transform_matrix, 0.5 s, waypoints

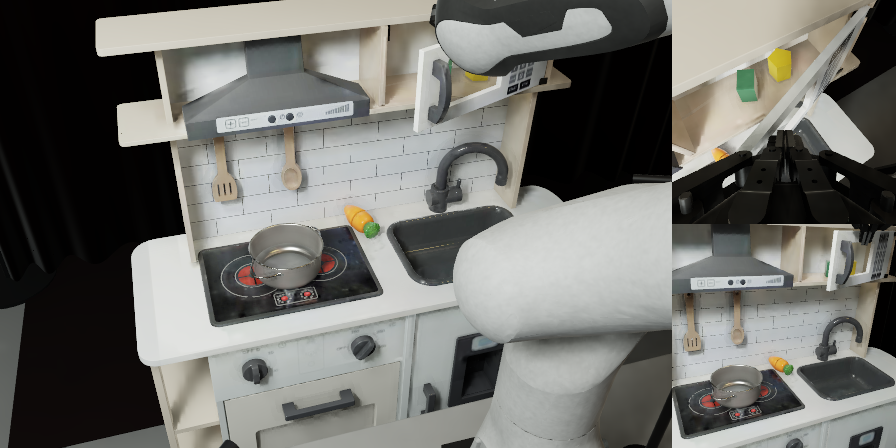R 404 -74 379, 53 -32 -79, -52 -86 0, 2. Camera -401 340 738, 78 -20 -60, -26 -97 -1
matrix: 0.673 -0.515 0.530 0.404 -0.405 -0.857 -0.319 -0.074 0.619 0.000 -0.786 0.379; gripper: 0.002

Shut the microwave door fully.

matrix: 0.575 -0.490 0.655 0.442 -0.326 -0.872 -0.366 -0.058 0.750 -0.003 -0.661 0.379; gripper: 0.000
